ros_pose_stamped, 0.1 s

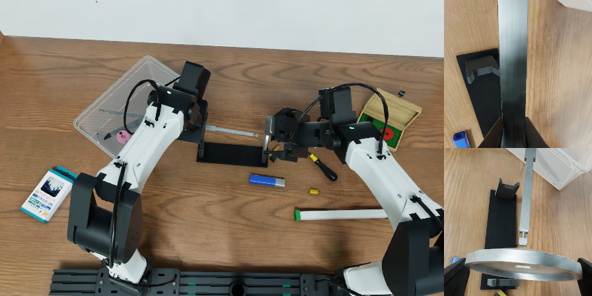R 344 -60 190, 25 74 -63, 94 -4 33, 76. L 378 124 164, 33 -10 -94, 93 -13 34, 14. Camera -23 57 933, 41 0 -91, 4 -100 2
right_pose: {position: {x: 0.3440, y: -0.0605, z: 0.1898}, orientation: {x: -0.603, y: -0.671, z: -0.397, w: 0.168}}
right_gripper: {position: 0.0759}
left_pose: {position: {x: 0.3780, y: 0.1244, z: 0.1640}, orientation: {x: 0.748, y: 0.641, z: 0.091, w: 0.147}}
left_gripper: {position: 0.0139}

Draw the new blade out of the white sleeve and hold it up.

right_pose: {position: {x: 0.3453, y: -0.0612, z: 0.1777}, orientation: {x: -0.610, y: -0.668, z: -0.386, w: 0.180}}
right_gripper: {position: 0.0351}
left_pose: {position: {x: 0.3780, y: 0.1244, z: 0.1641}, orientation: {x: 0.748, y: 0.641, z: 0.091, w: 0.147}}
left_gripper: {position: 0.0000}
